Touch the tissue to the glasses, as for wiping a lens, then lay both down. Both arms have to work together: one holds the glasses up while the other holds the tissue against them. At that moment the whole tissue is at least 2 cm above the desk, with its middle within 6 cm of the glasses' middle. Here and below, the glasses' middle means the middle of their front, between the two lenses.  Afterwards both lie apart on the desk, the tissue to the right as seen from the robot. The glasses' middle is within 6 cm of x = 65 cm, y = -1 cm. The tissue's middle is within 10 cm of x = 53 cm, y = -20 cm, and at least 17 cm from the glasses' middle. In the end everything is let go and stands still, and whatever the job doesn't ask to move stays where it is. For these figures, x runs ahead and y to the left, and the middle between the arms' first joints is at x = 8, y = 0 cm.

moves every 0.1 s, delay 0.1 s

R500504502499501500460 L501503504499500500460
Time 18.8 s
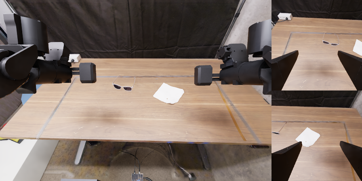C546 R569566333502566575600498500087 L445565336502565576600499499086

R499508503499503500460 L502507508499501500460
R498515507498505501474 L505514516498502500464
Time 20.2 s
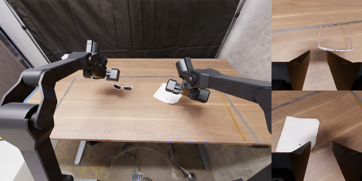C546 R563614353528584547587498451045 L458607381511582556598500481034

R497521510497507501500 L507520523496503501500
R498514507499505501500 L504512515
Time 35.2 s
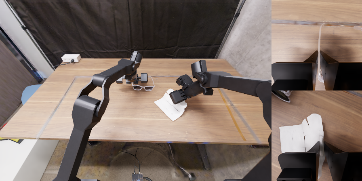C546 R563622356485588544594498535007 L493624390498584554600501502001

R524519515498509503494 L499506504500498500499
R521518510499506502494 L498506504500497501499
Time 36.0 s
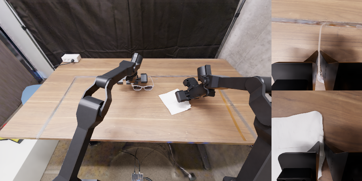C546 R573630360487589544597502526007 L492627392495584554600502505001

hold
hold
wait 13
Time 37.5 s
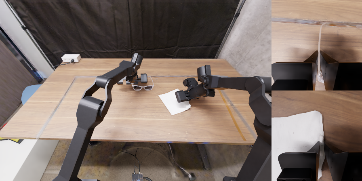C546 R573630360487589544597502526007 L492627392495584554600502505001

hold
hold
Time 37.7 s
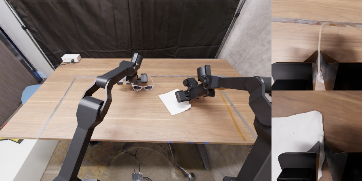C546 R573630360487589544597502526007 L492627392495584554600502505001

hold
hold
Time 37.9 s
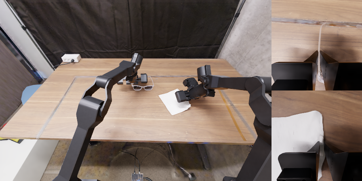C546 R573630360487589544597502526007 L492627392495584554600502505001

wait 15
R501500500500500500524 L500501500499500500529
R500500501500500500524 L500499500500500500529
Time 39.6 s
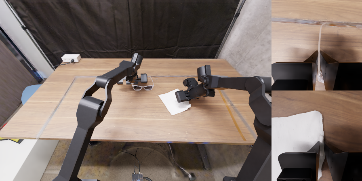C546 R573630360487589544597502526009 L492627392495584554600502505007

R500501500500500500521 L500499500500500500523
R500500500
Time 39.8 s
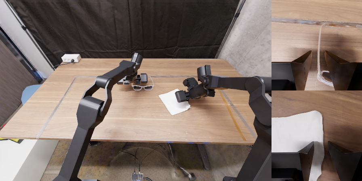C546 R573630360487589544597502526031 L492627392495584554600502505030

hold
hold
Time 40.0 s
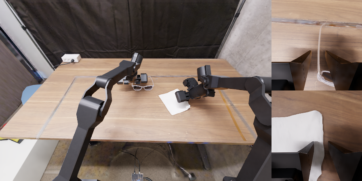C546 R573630360487589544597502526030 L492627392495584554600502505030

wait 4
R500495498 L500495497
R501489496 L500489494
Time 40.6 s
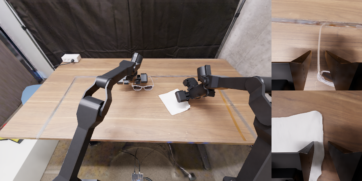C546 R573630360487589544597502526030 L492627392495584553600502505030

R502475491 L501476489
R504465487 L501467484
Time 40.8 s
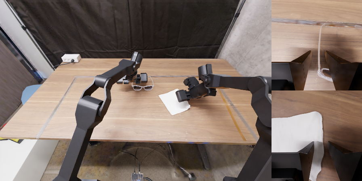C546 R573626359487589544597502526030 L492623390495584553600502505030

R503463486 L501465483
R502467487 L500469484
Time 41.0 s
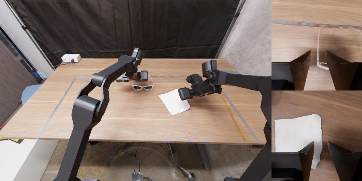C546 R574618356487589544597502525030 L493615386496584554600502505030

R502477490 L500479488
R502484494 L500487492
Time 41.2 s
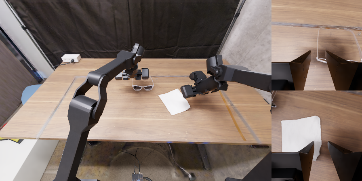C546 R574613354486589544597502526030 L493610384495584554600502505030

R501493497 L500494496
R501498499 L500498499
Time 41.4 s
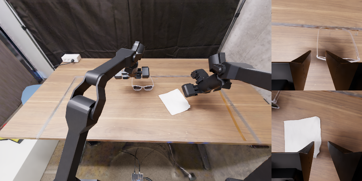C546 R575611354487589544597502526030 L493608383495584554600502505030

hold
hold
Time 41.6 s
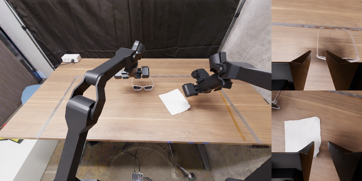C546 R575611354487589544597502526030 L493608383495584554600502505030

hold
hold
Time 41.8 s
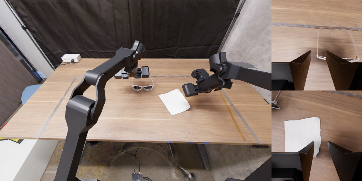C546 R575611354486589544597502526030 L493608383495584554600502505030

hold
hold
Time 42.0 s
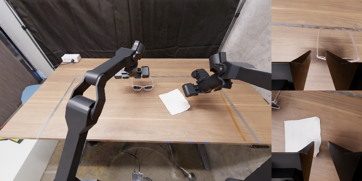C546 R575611354486589544597502526030 L493608383495584554600502505030

hold
hold
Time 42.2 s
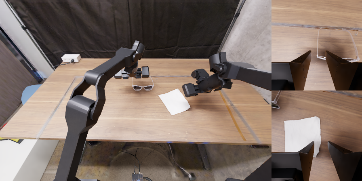C546 R575611354486589544597502526030 L493608383495584554600502505030

hold
hold
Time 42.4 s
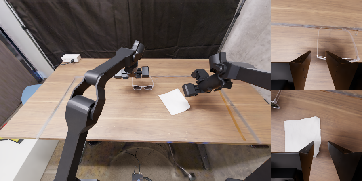C546 R575611354486589544597502526030 L493608383495584554600502505030

hold
hold
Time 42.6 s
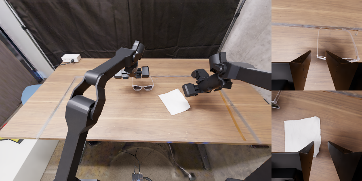C546 R575611354486589544597502526030 L493608383495584554600502505030

done
